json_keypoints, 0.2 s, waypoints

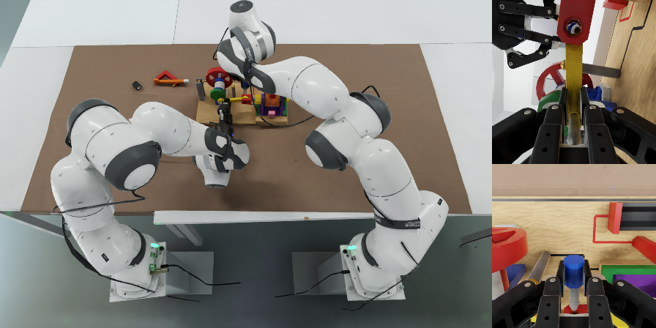R 609 26 96, 0 0 -100, -3 -100 0, 22. L 529 94 82, 100 -8 1, -1 -17 -99, 16. Camera -179 1 1049, 42 2 -91, 0 -100 -2
{"right": {"points": [608.5, 25.3, 215.5, 609.4, 46.8, 95.6, 608.2, 4.4, 95.5]}, "left": {"points": [409.7, 104.3, 81.1, 529.1, 91.5, 64.4, 529.4, 97.4, 99.4]}}

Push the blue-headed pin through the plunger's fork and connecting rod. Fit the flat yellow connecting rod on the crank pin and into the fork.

{"right": {"points": [604.4, 24.4, 216.7, 604.9, 34.9, 96.7, 604.3, 14.6, 96.6]}, "left": {"points": [409.6, 104.2, 81.0, 529.2, 92.7, 71.8, 529.3, 96.2, 92.0]}}
